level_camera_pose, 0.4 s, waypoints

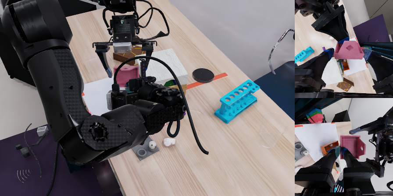R -51 556 566, -50 45 74, -4 -87 50, 3. L -56 536 589, 4 87 -50, -100 3 -2, 79. Camera 771, 0 73 69, 100 0 0
R487639391450545574496413550003 L486634397504587450400503498079

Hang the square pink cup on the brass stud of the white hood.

R487639391450545574496413550000 L486626402504587450400503497079
